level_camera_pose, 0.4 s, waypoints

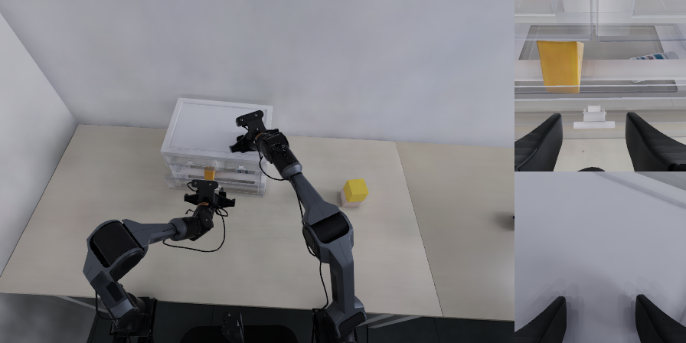R -12 773 620, -33 67 66, 89 0 45, 50. L -125 905 493, 8 57 82, 100 1 -10, 46. Camera 1016, 2 84 53, 100 -3 0
R497693405467567566589500545050 L469726373508557582600501490046

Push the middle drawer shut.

R497697404468570564589500545050 L470726381508557582599500490047
